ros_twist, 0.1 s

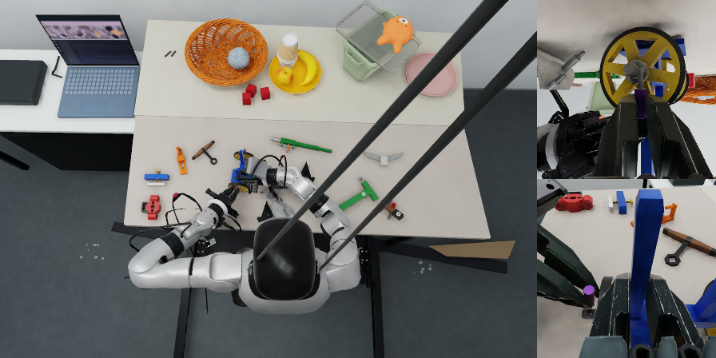R 289 129 76, 12 93 -35, 99 -13 1, 10. L 249 138 59, 74 -44 -51, 51 86 0, 7. Camera -37 39 1046, 31 0 -95, 1 -100 1

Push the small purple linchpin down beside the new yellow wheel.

right_twist: {linear: {x: 0.003, y: -0.004, z: 0.000}, angular: {x: 0.00, y: 0.00, z: 0.00}}
right_gripper: {position: 0.000}
left_twist: {linear: {x: -0.006, y: -0.009, z: -0.006}, angular: {x: 0.00, y: 0.00, z: 0.00}}
left_gripper: {position: 0.000}
